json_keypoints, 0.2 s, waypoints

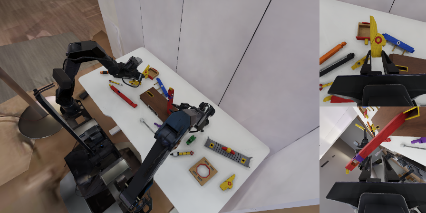R 407 -129 161, -1 94 -34, -61 -27 -74, 29. L 461 212 100, 73 9 -67, 18 -98 7, 29. Camera 30 -471 900, 37 43 -82, 76 -65 0
{"right": {"points": [407.6, -242.2, 200.8, 421.6, -122.5, 178.9, 391.6, -135.7, 142.3]}, "left": {"points": [373.3, 201.6, 181.1, 465.7, 188.0, 101.8, 456.9, 235.9, 98.4]}}

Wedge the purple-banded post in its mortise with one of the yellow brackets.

{"right": {"points": [406.6, -246.0, 204.5, 418.3, -125.7, 185.2, 393.1, -139.1, 146.5]}, "left": {"points": [351.5, 168.1, 184.2, 446.0, 164.8, 109.7, 443.2, 184.6, 107.9]}}
